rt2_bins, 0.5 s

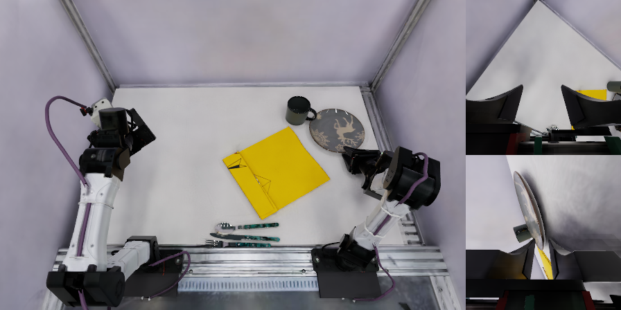R 390 -391 22, 89 5 -46, -46 -1 -89, 31. L 291 336 265, 74 28 -61, 49 -84 21, 89. Camera -169 26 956, 51 2 -86, 0 -100 -2

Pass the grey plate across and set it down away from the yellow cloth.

0 128 128 128 128 128 128 255 128 128 128 128 128 128 0
